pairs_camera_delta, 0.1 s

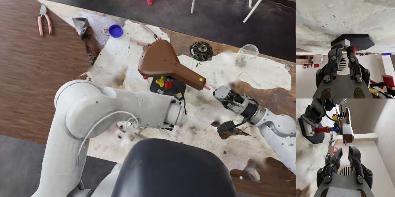R 265 -24 697, -83 -52 20, 2 -38 -92, 18. L 110 1 868, 16 -18 97, -95 -30 10, 12. Camera 868, 0 -32 -95

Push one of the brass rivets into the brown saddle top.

R: position x=+0 y=+0 z=+0 rotation rx=-6.4 ry=-3.9 rz=+1.4 grip=+1 | L: position x=+0 y=-2 z=-5 rotation rx=+0.0 ry=+0.0 rz=+0.1 grip=-12
